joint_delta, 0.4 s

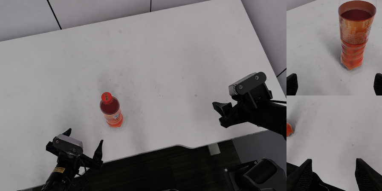R joints 22 47 -55 0 64 4, 196 -226 308, 60 26 -76, 33 -94 -7, 52. L joints -42 53 -10 -61 -13 61, 223 166 153, 73 -41 -54, -53 -84 -9, 96. Camera 14 34 954, 35 -8 -93, -23 -97 0

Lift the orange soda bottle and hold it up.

R543587444490504527499 L500681541759256230499
